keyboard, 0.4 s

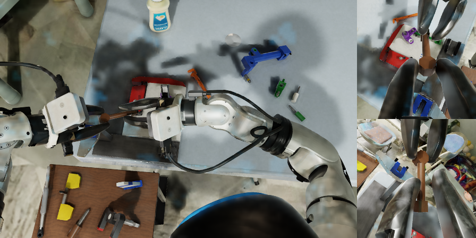R -93 489 193, -97 22 5, -9 -60 79, 22. L -142 482 182, 70 61 37, 34 17 -93, 17. Camera 661, 0 94 35, 100 0 0

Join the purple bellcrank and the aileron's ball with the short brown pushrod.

R> a9 f2 w1 x1 L> x17
